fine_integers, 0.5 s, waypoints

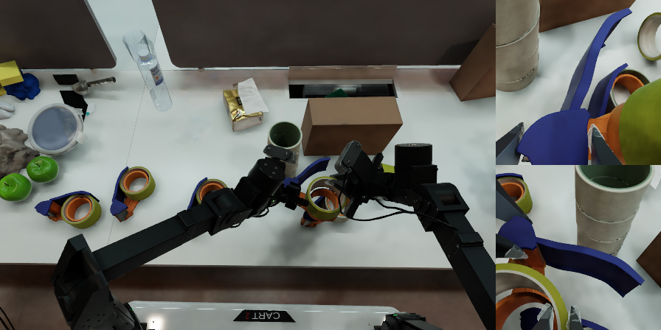R 320 -171 192, 43 66 -62, 84 -55 0, 11. L 325 -67 158, 54 -52 -66, -48 -84 26, 40. Camera -2 5 852, 48 3 -88, 2 -100 -3
32030,-17088,19232,-22066,-11899,-10656,1118,32480,-6698,15754,24755,-5147,9636,3982

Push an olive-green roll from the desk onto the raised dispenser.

32192,-17189,17912,-22198,-11910,-10757,0,32508,-6731,15780,24751,-5133,9634,0
